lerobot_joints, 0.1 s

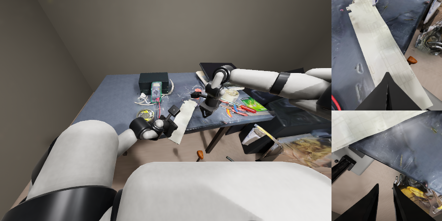R joints -60 44 -63 -100 81 79 12, 445 -162 106, 0 0 -100, 68 -73 0, 23. L joints 6 50 -31 -148 25 52 -2, 406 10 65, 49 -59 -65, -77 -64 0, 0. Torso joints 689. Base. Camera 65 58 548, 68 0 -73, 0 -100 0
{"right_j1.pos": -60.1, "right_j2.pos": 44.4, "right_j3.pos": -62.9, "right_j4.pos": -100.4, "right_j5.pos": 80.8, "right_j6.pos": 79.1, "right_j7.pos": 11.9, "right_grip.pos": 25, "left_j1.pos": 6.5, "left_j2.pos": 49.9, "left_j3.pos": -30.9, "left_j4.pos": -148.2, "left_j5.pos": 24.6, "left_j6.pos": 52.2, "left_j7.pos": -1.7, "left_grip.pos": 0, "t1.pos": 689.2, "forward.pos": 0.0, "left.pos": 0.0, "turn_left.pos": 0.0}

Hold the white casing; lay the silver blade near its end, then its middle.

{"right_j1.pos": -60.1, "right_j2.pos": 44.4, "right_j3.pos": -62.9, "right_j4.pos": -100.4, "right_j5.pos": 80.8, "right_j6.pos": 79.1, "right_j7.pos": 11.9, "right_grip.pos": 26, "left_j1.pos": 6.5, "left_j2.pos": 49.9, "left_j3.pos": -30.9, "left_j4.pos": -148.2, "left_j5.pos": 24.6, "left_j6.pos": 52.2, "left_j7.pos": -1.7, "left_grip.pos": 0, "t1.pos": 689.2, "forward.pos": 7.1, "left.pos": 2.1, "turn_left.pos": 0.0}
